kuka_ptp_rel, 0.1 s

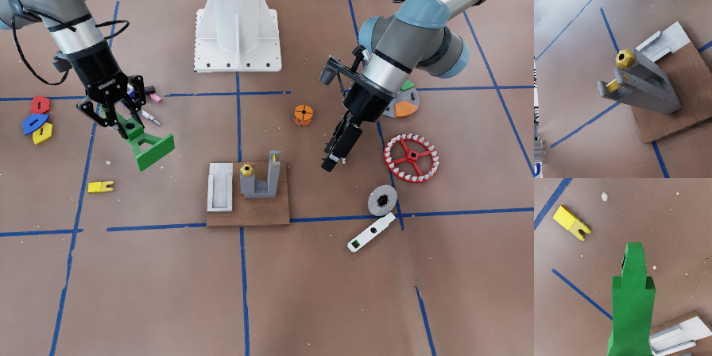R joints 31 -82 122 -65 89 204, 444 -232 193, 48 26 -84, -69 71 -17, 38. L joints -40 -112 -102 -134 -100 44, 546 165 200, 47 -45 -76, -72 30 -62, 88. Camera 863 -5 804, -43 7 -90, 7 100 4

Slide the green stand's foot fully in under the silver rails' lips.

R: PTP_REL {A1 0.25, A2 0.65, A3 -1.13, A4 1.66, A5 1.11, A6 -5.74}
R: GRIP(0.0)
L: GRIP(86.9)
